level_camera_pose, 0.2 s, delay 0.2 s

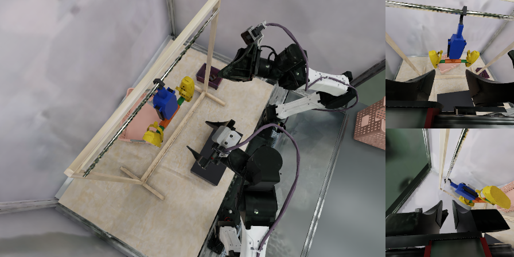R 93 490 335, -94 -34 -1, -31 86 41, 28. L 20 533 148, -79 9 61, 60 -11 79, 86. Camera 1007, 0 95 31, 100 0 0
R523623334406466499469586541028 L505633287421509561560489579086

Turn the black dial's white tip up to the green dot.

L506640289422516561561500579087
